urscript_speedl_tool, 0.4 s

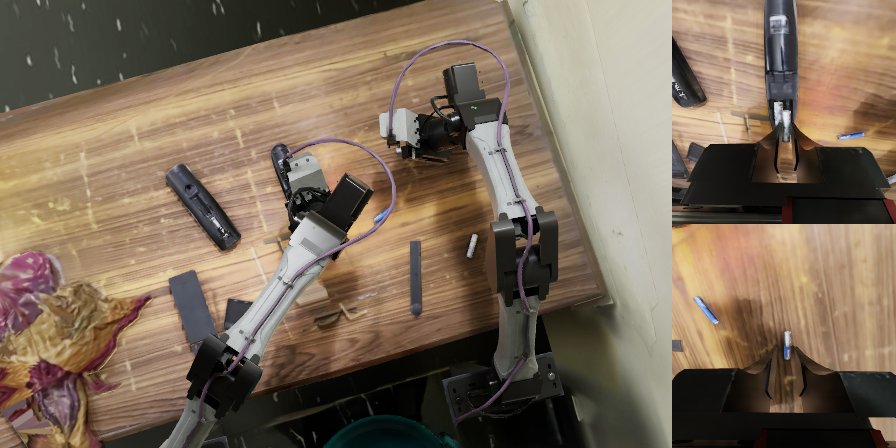R 147 1416 327, -64 77 -4, -5 1 100, 26. L -33 1397 190, -20 88 42, 92 2 40, 13. Camera 1438, 0 99 13, 100 0 0

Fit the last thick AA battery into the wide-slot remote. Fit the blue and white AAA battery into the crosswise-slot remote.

speedl(in_tool([-0.001, 0.001, 0.000, 0.00, 0.00, 0.00]), a=5) # right
rq_move(179) # right
speedl(in_tool([0.000, 0.000, 0.000, 0.00, 0.00, 0.00]), a=5) # left
rq_move(255) # left
